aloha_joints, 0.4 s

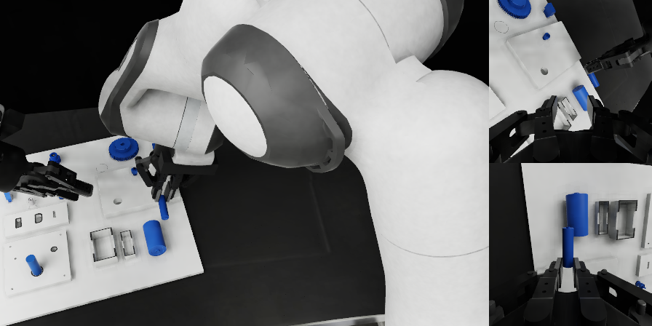R joints 54 20 -23 -131 51 148 118, 454 51 73, -3 32 -95, -10 94 32, 13. L joints 4 4 7 -146 -62 125 36, 431 196 129, 9 -71 -70, -40 -67 63, 38. Camera -200 -7 858, 66 -9 -74, -14 -99 0
[0.069, 0.069, 0.127, -2.549, -1.076, 2.181, 0.625, 0.44, 0.945, 0.350, -0.398, -2.287, 0.886, 2.587, 2.051, 0.15]

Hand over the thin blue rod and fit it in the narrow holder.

[-0.002, 0.164, 0.067, -2.477, -1.185, 2.263, 0.289, 0.44, 0.737, 0.436, -0.297, -2.132, 1.192, 2.379, 1.732, 0.00]
